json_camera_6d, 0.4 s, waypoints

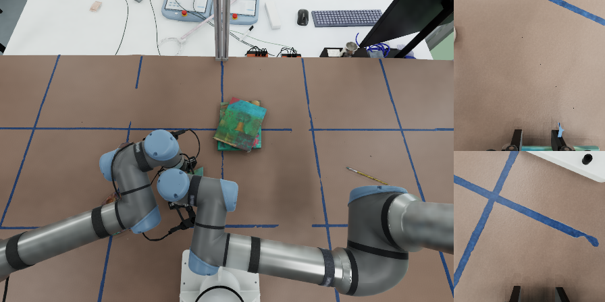R -129 186 786, -1 35 94, -91 38 -15, 45. L -175 84 817, -3 32 95, 91 -38 16, 43. Camera 829, 2 -34 -94
{"right": {"position": [-0.129, 0.186, 0.786], "rotation": [0.406, 0.858, -0.314, -0.914, 0.378, -0.147], "gripper": 0.045}, "left": {"position": [-0.175, 0.084, 0.817], "rotation": [-0.414, -0.866, 0.282, 0.910, -0.383, 0.159], "gripper": 0.043}}

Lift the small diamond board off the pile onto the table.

{"right": {"position": [-0.131, 0.183, 0.797], "rotation": [0.408, 0.863, -0.299, -0.913, 0.379, -0.152], "gripper": 0.046}, "left": {"position": [-0.174, 0.092, 0.829], "rotation": [-0.407, -0.864, 0.295, 0.913, -0.376, 0.157], "gripper": 0.043}}
